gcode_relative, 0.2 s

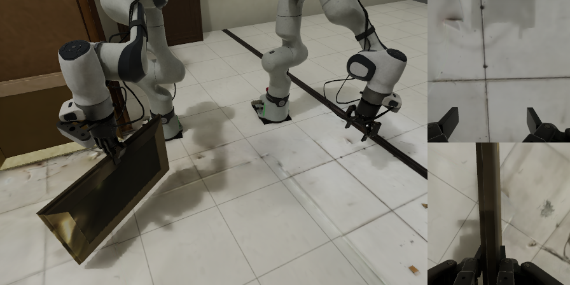R 471 -487 311, -1 -1 -100, -73 -69 2, 22. L 427 460 182, -1 -4 -100, 99 15 -1, 87. Camera 1116 -327 899, -73 18 -66, 24 97 0

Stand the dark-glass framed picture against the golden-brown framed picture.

T1 G91 G1 X-29.6 Y-54.5 Z0.4 A0.1 B0.0 C-5.3 S0.0
T2 G91 G1 X0.0 Y0.0 Z0.0 A0.0 B0.0 C0.0 S87.8
